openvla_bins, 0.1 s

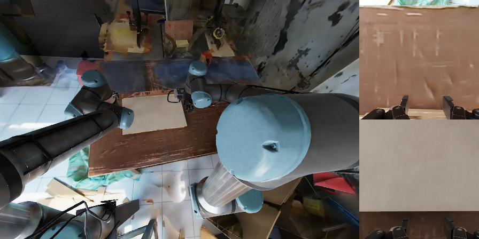R 40 -75 846, -13 46 88, -19 -88 43, 54. L -346 -14 777, -9 45 89, -20 -88 42, 55. Camera 757, 10 -45 -89

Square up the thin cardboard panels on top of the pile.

128 128 128 128 128 128 158 128 128 128 128 128 128 158
